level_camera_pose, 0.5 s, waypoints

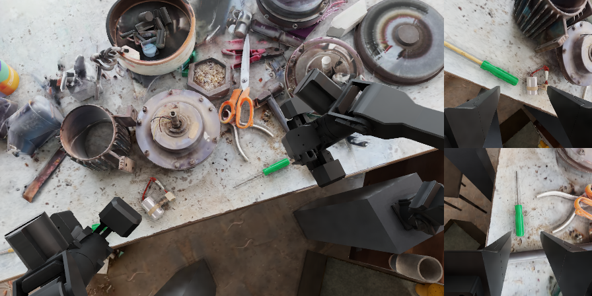R 154 705 154, -39 90 -17, -39 0 92, 40. L -219 659 -4, 2 90 43, 68 -33 65, 65. Camera 781, 0 97 23, 100 0 0
R539676289461590483461500592040 L445665249502590543568467565065

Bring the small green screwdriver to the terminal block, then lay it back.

R537680286460590480457501590040 L441659247496584555600499509065
